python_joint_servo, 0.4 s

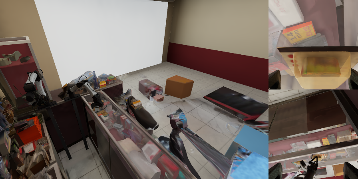R joints -17 79 66 -82 -23 87, 213 -145 324, 3 41 -91, -97 24 7, 74. L joints 27 146 101 -65 -18 41, 310 361 84, -44 12 -89, -31 -95 2, 84. Camera 1678 -72 1142, -68 53 -50, 62 79 0
right.servo_j([-0.295, 1.384, 1.156, -1.435, -0.409, 1.515])
right.gripper.move(0.074)
left.servo_j([0.465, 2.552, 1.762, -1.139, -0.310, 0.723])
left.gripper.move(0.084)

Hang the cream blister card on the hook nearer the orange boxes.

right.gripper.move(0.075)
left.servo_j([0.459, 2.577, 1.770, -1.143, -0.310, 0.715])
left.gripper.move(0.085)
